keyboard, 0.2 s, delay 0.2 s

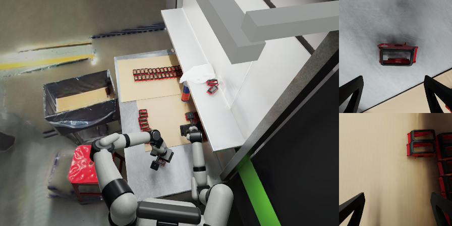R 149 1164 652, -15 75 64, 97 0 23, 82. L -13 1186 457, 1 100 1, -92 0 40, 75. Camera 1256, 2 84 55, 100 -3 0

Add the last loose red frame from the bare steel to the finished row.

L> x1
